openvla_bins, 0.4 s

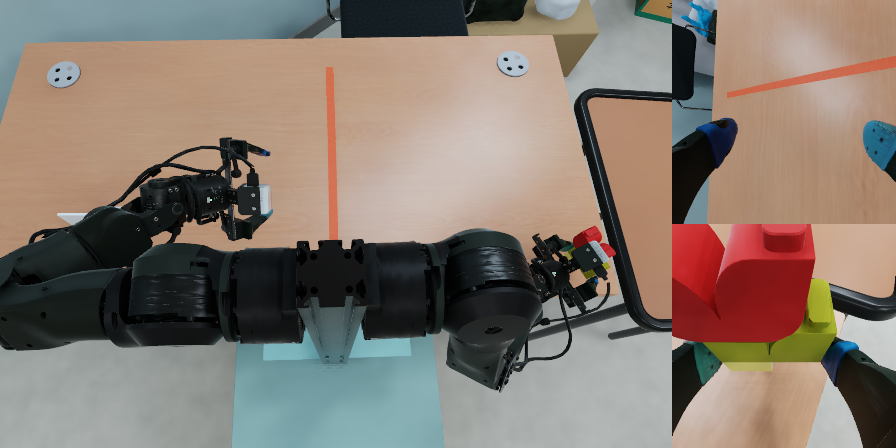R 491 79 875, 82 -18 54, 41 85 -34, 64. L -123 -71 758, 62 -23 75, 0 96 29, 91. Camera 912, 0 -37 -93

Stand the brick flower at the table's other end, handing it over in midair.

133 135 139 130 127 134 65 128 128 128 128 128 128 251
